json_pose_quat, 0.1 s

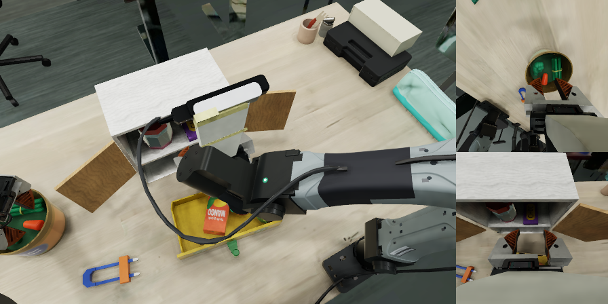R 338 -37 131, 80 -3 -60, -4 -100 0, 74. L 377 352 100, 2 0 -100, 86 -51 2, 43. Camera 66 58 659, 41 -21 -89, -46 -89 0
{"right": {"position": [0.338, -0.037, 0.131], "rotation": [0.010, 0.893, -0.017, 0.449], "gripper": 0.074}, "left": {"position": [0.377, 0.352, 0.100], "rotation": [0.004, 0.869, 0.495, 0.010], "gripper": 0.043}}

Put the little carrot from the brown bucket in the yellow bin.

{"right": {"gripper": 0.075}, "left": {"position": [0.375, 0.353, 0.086], "rotation": [0.002, 0.875, 0.483, 0.001]}}
